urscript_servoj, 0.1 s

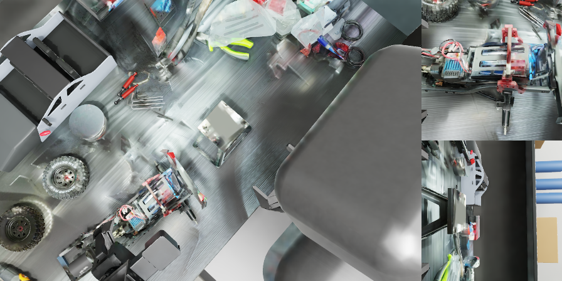R joints 31 -22 55 -86 23 -40 -71, 130 -51 101, 100 2 1, 2 -100 0, 106. L joints 111 85 57 -146 -3 35 -10, 233 255 96, 38 -29 -88, -91 3 -41, 89. Camera 138 107 898, 13 -14 -98, -74 -67 0
servoj([0.5352, -0.3781, 0.9681, -1.4970, 0.4026, -0.6963, -1.2313]) # right
rq_move(0) # right
servoj([1.9304, 1.4872, 0.9878, -2.5445, -0.0485, 0.6168, -0.1805]) # left
rq_move(41) # left

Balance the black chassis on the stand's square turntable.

servoj([0.5516, -0.3685, 0.9478, -1.4943, 0.4081, -0.7025, -1.2192]) # right
rq_move(1) # right
servoj([1.8918, 1.5057, 1.0347, -2.5249, -0.0045, 0.6117, -0.2965]) # left
rq_move(39) # left
